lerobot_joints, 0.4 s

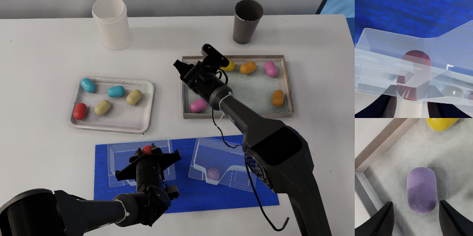R joints 35 137 -110 -23 46 86, 508 -53 41, 49 -4 -87, -57 -77 -29, 45. L joints -64 104 -42 79 48 30, 283 89 58, 75 13 -65, -29 95 -15, 31. Camera 9 1 855, 42 1 -91, 0 -100 -1
{"right_j1.pos": 35.0, "right_j2.pos": 137.1, "right_j3.pos": -109.7, "right_j4.pos": -23.4, "right_j5.pos": 45.9, "right_j6.pos": 86.4, "right_grip.pos": 45, "left_j1.pos": -63.9, "left_j2.pos": 104.0, "left_j3.pos": -41.9, "left_j4.pos": 78.7, "left_j5.pos": 47.9, "left_j6.pos": 30.2, "left_grip.pos": 31}

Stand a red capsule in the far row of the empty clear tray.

{"right_j1.pos": 35.0, "right_j2.pos": 138.1, "right_j3.pos": -109.0, "right_j4.pos": -23.9, "right_j5.pos": 45.1, "right_j6.pos": 87.1, "right_grip.pos": 46, "left_j1.pos": -63.4, "left_j2.pos": 104.0, "left_j3.pos": -41.7, "left_j4.pos": 79.0, "left_j5.pos": 47.9, "left_j6.pos": 29.8, "left_grip.pos": 45}
